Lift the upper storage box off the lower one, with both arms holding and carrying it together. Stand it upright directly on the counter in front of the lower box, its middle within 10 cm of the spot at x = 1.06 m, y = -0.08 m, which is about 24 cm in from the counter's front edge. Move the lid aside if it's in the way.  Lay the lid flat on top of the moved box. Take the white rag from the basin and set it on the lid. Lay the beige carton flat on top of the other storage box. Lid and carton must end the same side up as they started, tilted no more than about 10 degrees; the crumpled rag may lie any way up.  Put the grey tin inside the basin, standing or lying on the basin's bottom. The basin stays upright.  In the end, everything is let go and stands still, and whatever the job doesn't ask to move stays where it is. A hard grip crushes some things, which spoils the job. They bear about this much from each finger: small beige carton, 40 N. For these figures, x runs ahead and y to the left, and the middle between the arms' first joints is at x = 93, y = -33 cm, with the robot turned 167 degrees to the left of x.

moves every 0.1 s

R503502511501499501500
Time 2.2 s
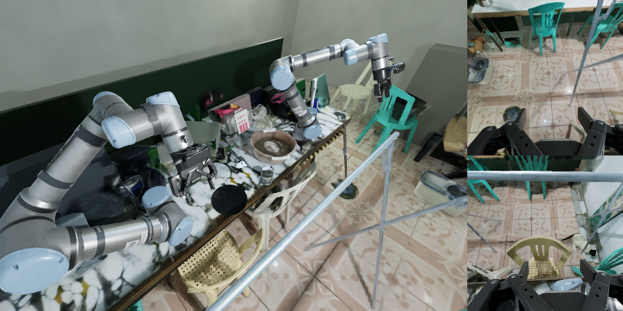C541 R476635348532587463426498432087 L702632511533587463424501435087

R505503523503497502500
R511507547505494505500
R516510567507492507500
R520513588510489510500
R522515602511488511500
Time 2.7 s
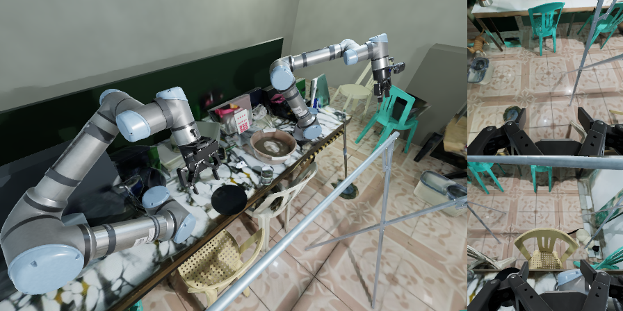C541 R479638363529591470431498428087 L702632511533587463424501435087

R521519611512486512500
R518523617513485513500
R511529618513488514500
R505535618513492515500
R496542616512496515500
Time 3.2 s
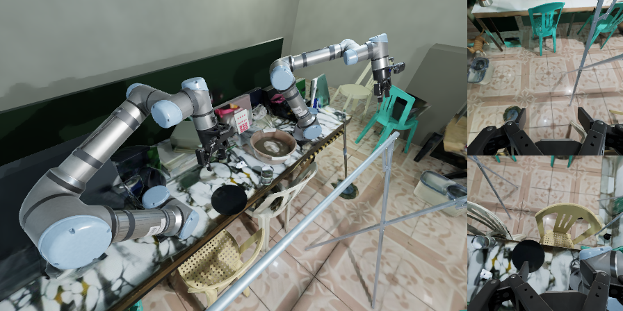C541 R484645397519597486441500419087 L702632511533587463424501435087

R489547614512500515500
R484548605511501515500
R481547597510502514500
R483540578508502512500
R485532561506502509500
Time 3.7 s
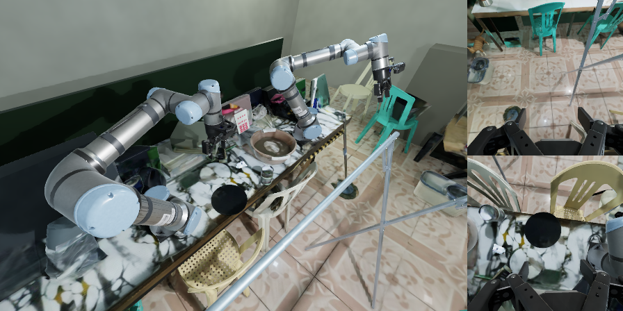C541 R480658427504600497440500420087 L702632511533587463424501435087

R490522540504501506500
R493513524503501504500
R496507513
R498504507
R499502504
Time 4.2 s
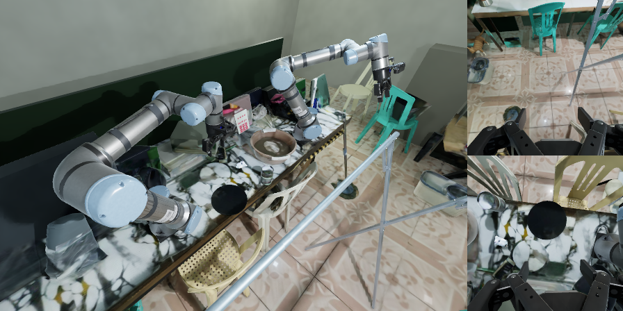C541 R478662435500600500440500420087 L702632511533587463424501435087

R500502502
hold
hold
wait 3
R500510497500495500500
R500520494500490500500
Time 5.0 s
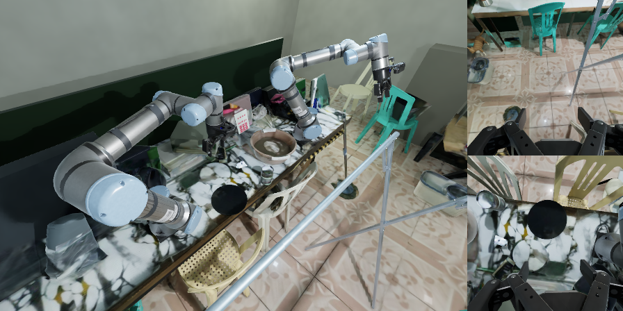C541 R478664436499600500440500420087 L702632511533587463424501435087

R501541488500481501500
R501558483500473502500
R501576479501466503500
R501588476501461503500
R501595473501457503500
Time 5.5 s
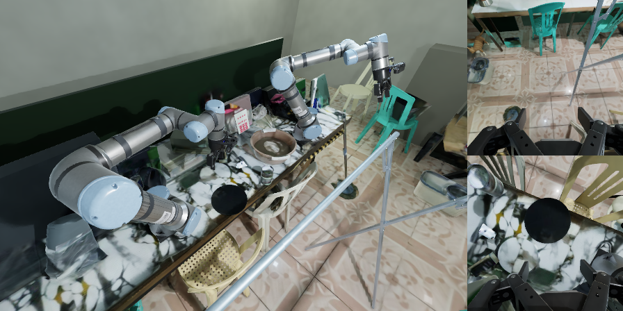C541 R479682431497600500466499406087 L702632511533587463424501435087

R501599472501456504500
R501596473501457504500
R501591474501459504500
R500575478501467503500
R500559482501473502500
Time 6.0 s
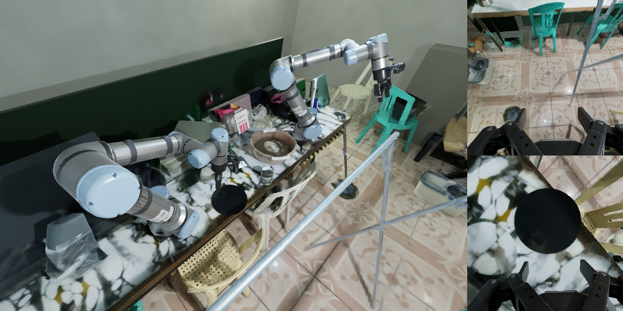C541 R479710423494600499508500400087 L702632511533587463424501435087

R499539488500482501500
R499523493500489501500
R500512496500494500500
R500506498
R500503499
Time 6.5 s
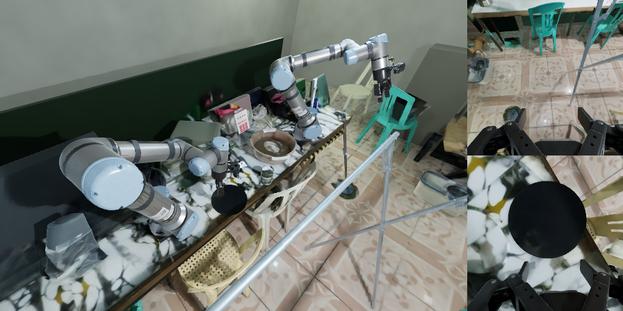C541 R479717421493600498520500402087 L702632511533587463424501435087

hold
hold
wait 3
R494507503500503504500
R488515505499506508500
R477528509498512514500
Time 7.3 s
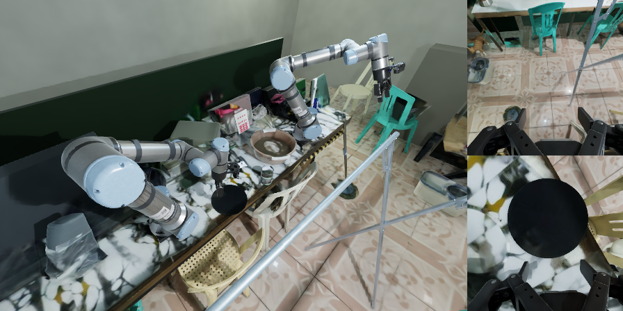C541 R478719421491600498519500402087 L702632511533587463424501435087

R469539512498516519500
R465545511498515517500
R464548509498512513500
R469543505499507509500
R474537503499504505500
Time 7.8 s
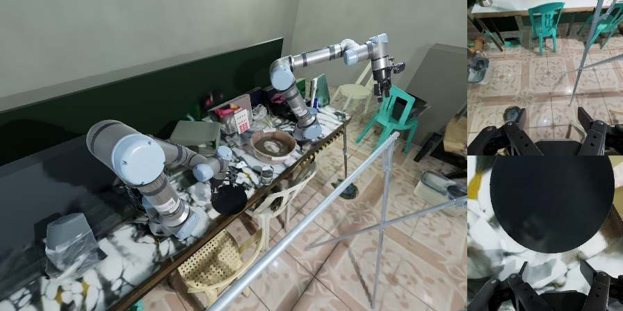C541 R468732424476597499506500400087 L702632511533587463424501435087

R482526501500502503500
R488516500
R493509500
R496504500
R498502500
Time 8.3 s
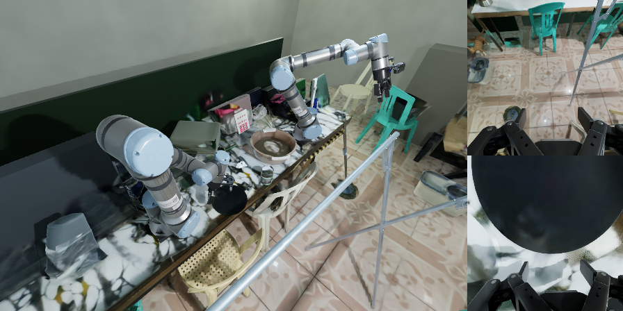C541 R465737424474597499505500400087 L702632511533587463424501435087

hold
hold
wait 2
R500503500 L503499512501496501500
R501507500 L507499524501493502500
R501510500 L514497550502485504500
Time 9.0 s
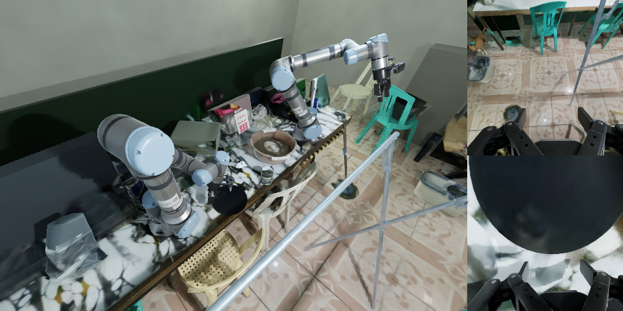C541 R464738424474596499504500400087 L703632514533587464426500433087

R501512500 L520496571503479505500
R502512500 L524495592504472507500
R503512500 L526494607505467508500
R506509500 L523494617506465509500
R508506500 L520494622506465509500
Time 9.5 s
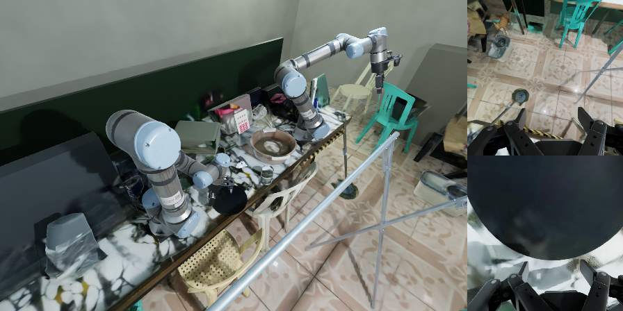C541 R465741425473596499504500400087 L711631541535591478448499415087

R512503500 L511496625505470509500
R515501501 L504497627504476509500
R519500501 L493498627504480510500
R520500501 L484499626503483510500
R522500501 L473499624503485510500
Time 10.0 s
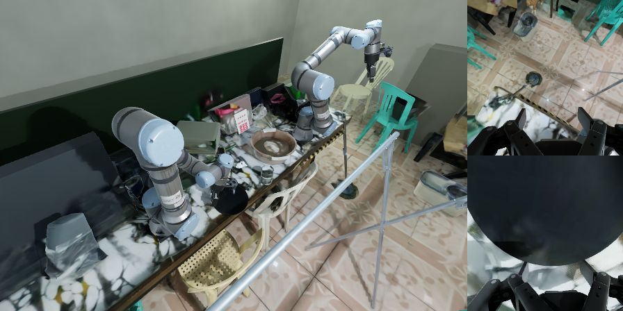C541 R469742425473596499504500400087 L712630579530595491472500404087

R522499501 L464499622502486510500
R523499501 L456500612502487509500
R523499501 L451500603501488509500
R521499501 L455500582501490507500
R520500501 L461500564501492506500
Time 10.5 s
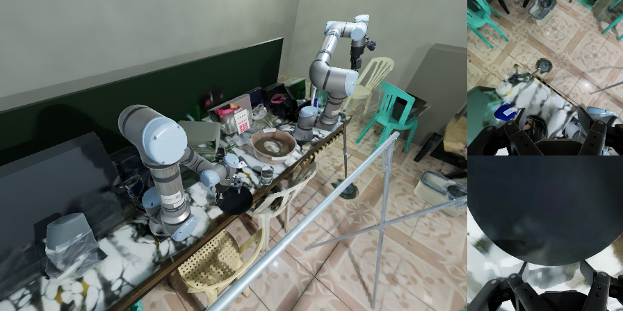C541 R475742425473596499504500400087 L700630611522598497485500401087

R515500501 L473500542500495504500
R510500500 L483500525500497502500
R506500500 L491500513
R504499500 L496499507
R502499500 L498499503
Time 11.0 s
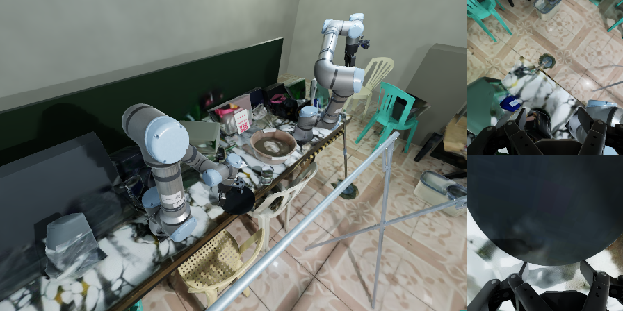C541 R478742425473596499504500400087 L695630619520598498488500401087

R502499500
hold
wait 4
R495490500 L491501508500499501500
R490480500 L482501516500497502500
R489467504500512499495 L463501534500494504500
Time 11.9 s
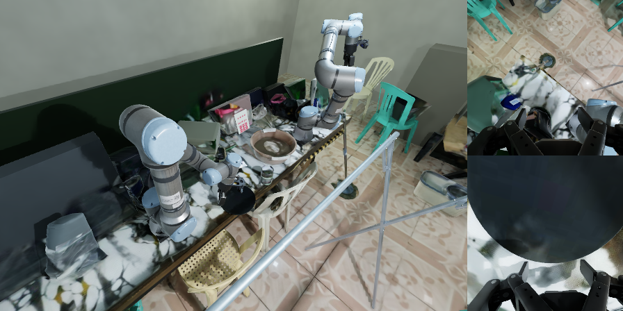C541 R478740425474597499504500400087 L693630621519598498489500401087

R488457508499524499495 L447500548500492506500
R491451512499537500489 L429500559501490508500
R493447515499547500489 L415500566501488509500
R495445518499553500487 L403500564500487510500
R496444519499556500488 L394500560500486510500
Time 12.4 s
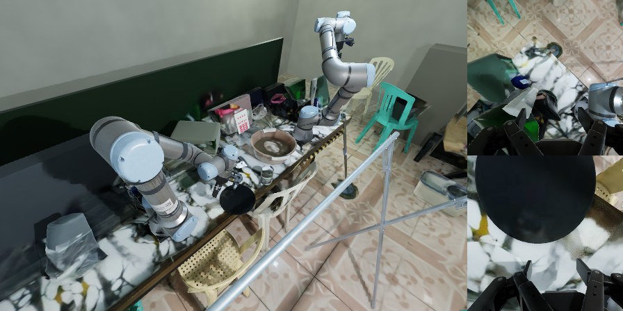C541 R476725428476597508467499406076 L672630639511599500500500400087

R497444519499558500486 L387500550499486510500
R497443519499558500488 L382500542499486510500
R498443519499559500486 L378500529499486508500
R498443519499559500487 L376500519499486507500
R498443519499559500487 L375500505499486504500
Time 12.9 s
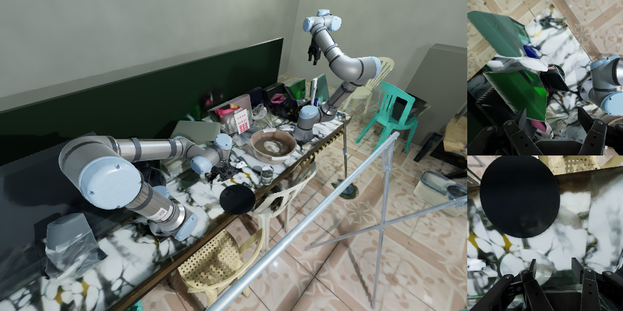C541 R475708434485597518418498442061 L637630651502600500515500401087

R498443519499559500488 L375500494500486503500
R497444519499559500487 L377500480500486501500
R497445520499559499488 L379500469500486501500
R495448520499559499486 L384500455500485500500
R493450521499559499487 L388500445500485500500
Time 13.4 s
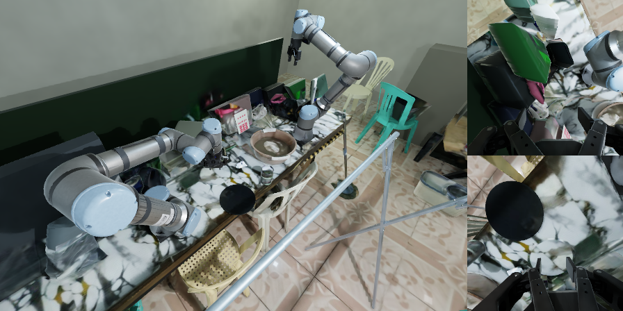C541 R474692440499598522400498501046 L600630646500600500529500404087

R491454522499559499486 L393500435500485500500
R489457523499559499487 L398500428500486500500
R486460525499559499487 L403500421500489500493
R484463526499559499488 L406500417500493500493
R472462538500553499488 L410500412500497500484
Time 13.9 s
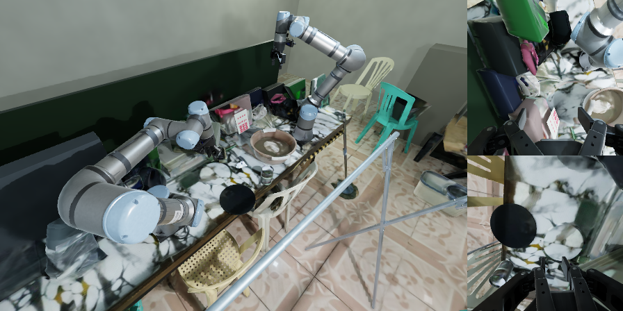C541 R471679447512598517419500559030 L569630625501600500541500409086

R460460550500547499489 L413500408500500501484
R444467562500540500490 L417505405500502501480
R432474571500535500491 L420509403500503501484
R423485576500531500492 L423516402500505502479
R418493579500529500493 L425522401499507503483
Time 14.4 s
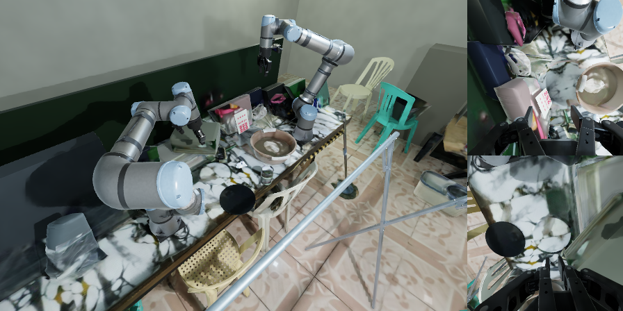C541 R455670465518598510450500587018 L543632597500600500539500408066

R415499579500527499492 L428529401499511504478
R413502580500527499493 L429535401499514505481
R412504580500526499492 L431541402499516506476
R411505580500526500492 L433545402499516507481
R411506580500526500492 L434548403499516507477
